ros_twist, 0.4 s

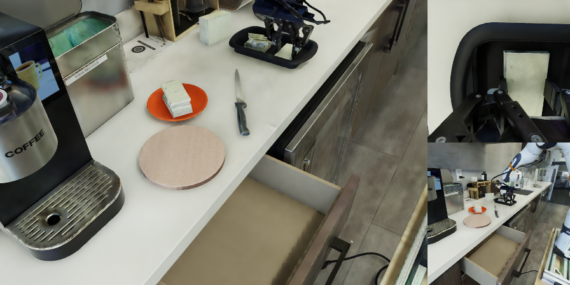R 566 -301 216, -1 0 -100, 100 6 -1, 46. Camera 108 590 790, 47 -56 -68, -79 -61 -5

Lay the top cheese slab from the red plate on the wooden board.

twist: {linear: {x: 0.000, y: 0.001, z: 0.032}, angular: {x: 0.01, y: 0.00, z: 0.00}}
gripper: {position: 0.066}
